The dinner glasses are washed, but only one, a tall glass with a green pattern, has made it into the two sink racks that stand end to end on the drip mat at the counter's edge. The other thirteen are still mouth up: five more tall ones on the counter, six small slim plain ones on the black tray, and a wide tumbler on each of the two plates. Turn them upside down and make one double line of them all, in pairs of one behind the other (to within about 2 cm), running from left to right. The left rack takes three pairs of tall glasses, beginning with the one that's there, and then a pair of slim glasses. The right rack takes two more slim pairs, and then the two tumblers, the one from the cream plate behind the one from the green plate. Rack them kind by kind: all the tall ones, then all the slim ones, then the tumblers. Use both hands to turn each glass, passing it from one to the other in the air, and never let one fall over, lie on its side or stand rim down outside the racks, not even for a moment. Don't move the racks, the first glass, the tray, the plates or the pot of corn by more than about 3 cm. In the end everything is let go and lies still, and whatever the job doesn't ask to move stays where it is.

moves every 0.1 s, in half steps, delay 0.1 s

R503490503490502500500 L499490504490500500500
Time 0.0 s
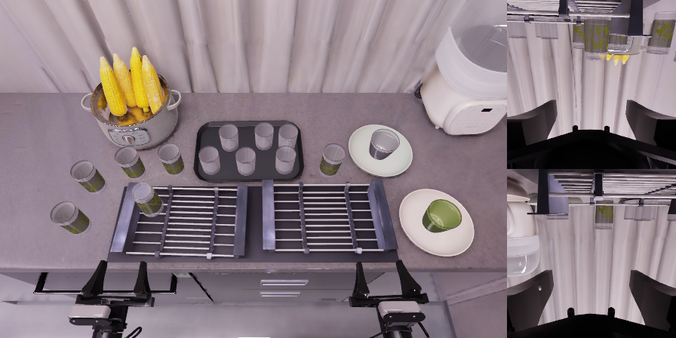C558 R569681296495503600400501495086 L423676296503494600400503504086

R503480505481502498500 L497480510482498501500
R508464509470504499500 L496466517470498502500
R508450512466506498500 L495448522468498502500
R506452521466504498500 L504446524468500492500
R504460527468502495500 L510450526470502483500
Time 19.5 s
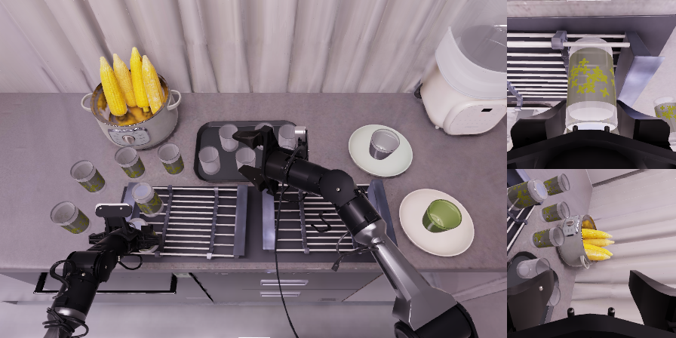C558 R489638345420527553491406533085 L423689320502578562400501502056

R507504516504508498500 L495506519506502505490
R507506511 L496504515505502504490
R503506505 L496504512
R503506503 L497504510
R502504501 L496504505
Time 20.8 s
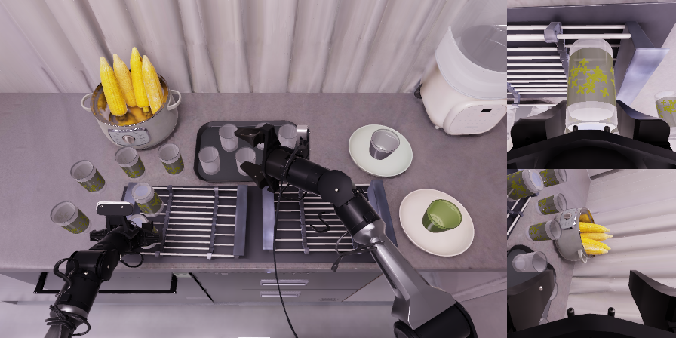C558 R490639347422526557491406532085 L423690323501576565400499503058

L500502500500500500511
L502488504
L501484506
L501484506
L501486506
L502478501
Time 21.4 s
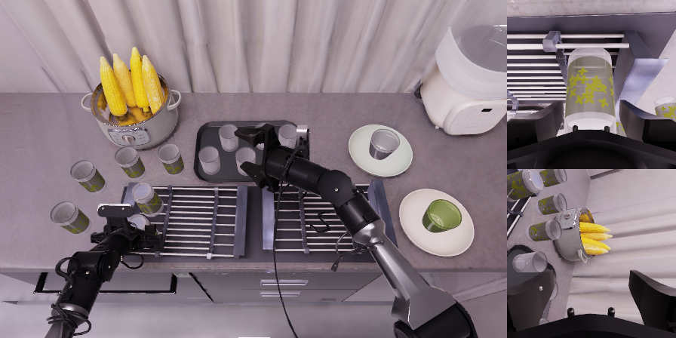C558 R490639347422526557491406532085 L423692322501577563400499502069

L501470496
L500456487
L501446480
L505438504
L509436530
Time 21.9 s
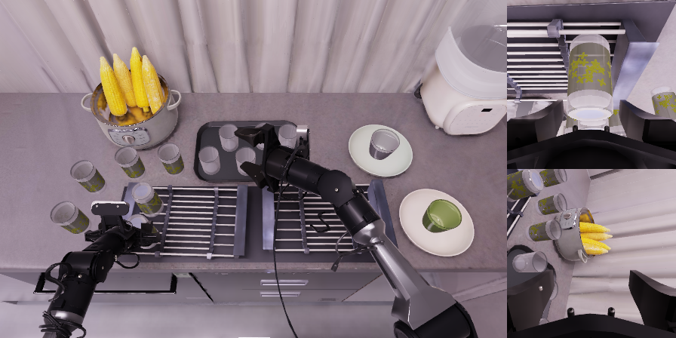C558 R490639347422526557491406532085 L423683321501576565400499503069

L508458532
L510472544
L514478555
L516474562
L519476569497500500500
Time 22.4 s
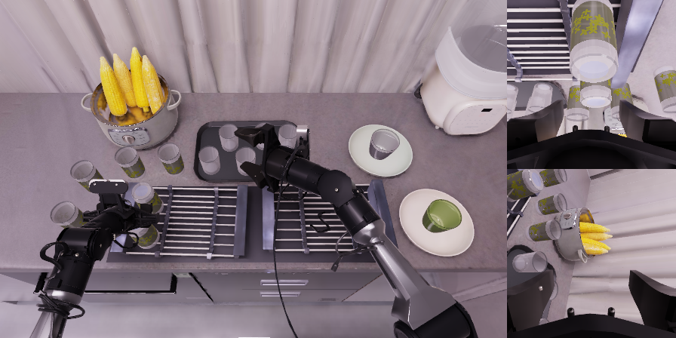C558 R490639347422526557491406532085 L425674332501576565400499503069

L522478574
L524480576
L525488577497498500517
L525496577498496499517
L525498571498496499510
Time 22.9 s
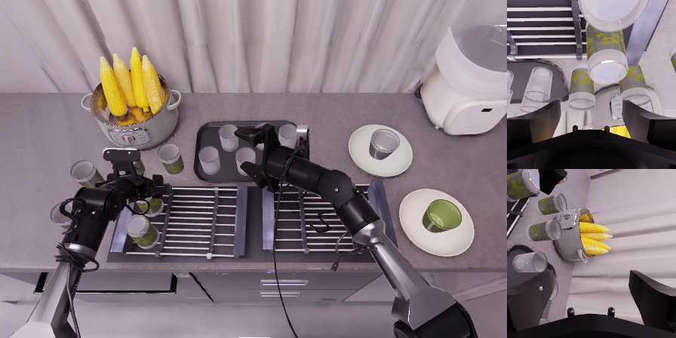C558 R490639347422526557491406532085 L429672349501577563400499502085

L517496549
L514496537
R500498500 L512496530501498498500
L513496529
L511496524
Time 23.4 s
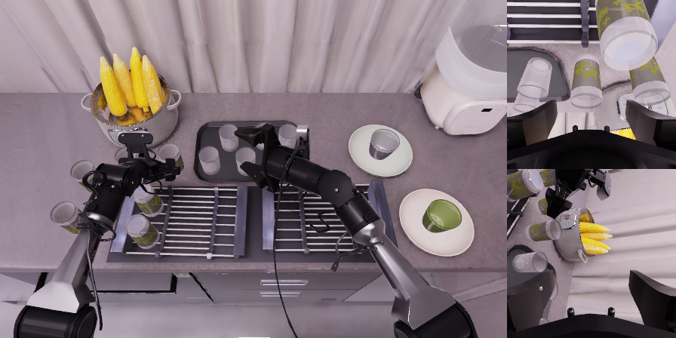C558 R490639347422527557491406532085 L432676359501579561400500501086

L510490519
L507486513503500500500
L506482512
L505482509
L507482508
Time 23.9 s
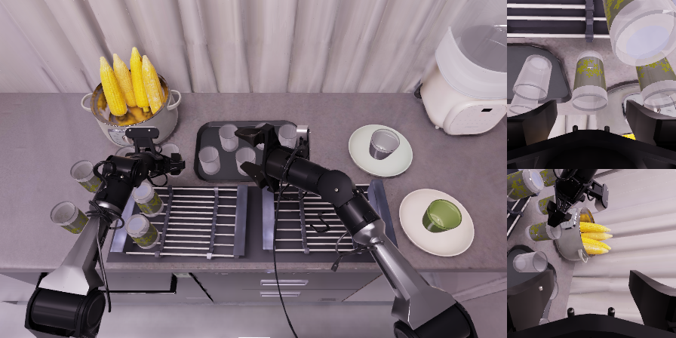C558 R490639347422527557491406532085 L434678364501580560400500501086

L508482506
L504480501
L501476496
L501474493
L501472493
